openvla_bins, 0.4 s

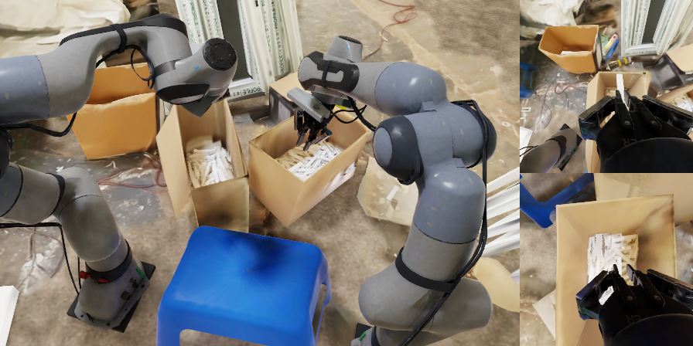R 134 -88 1340, -31 77 57, -66 -60 46, 27. L -160 -193 1190, -24 12 96, 95 -19 25, 14. Camera 1184, 0 -64 -77

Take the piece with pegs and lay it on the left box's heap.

125 150 159 128 128 128 78 125 164 174 127 123 123 0
